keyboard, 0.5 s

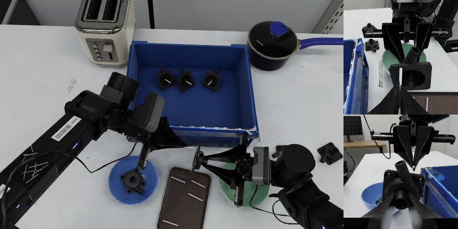R 84 617 182, -98 4 19, 19 1 98, 18. L 19 590 215, 87 42 -23, -24 -4 -97, 1. Camera 776, 0 90 44, 100 0 0

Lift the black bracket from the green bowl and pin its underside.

R> a1 f1 s1 i8 e1 l1 x18 L> a8 f8 s7 i4 j14 x1
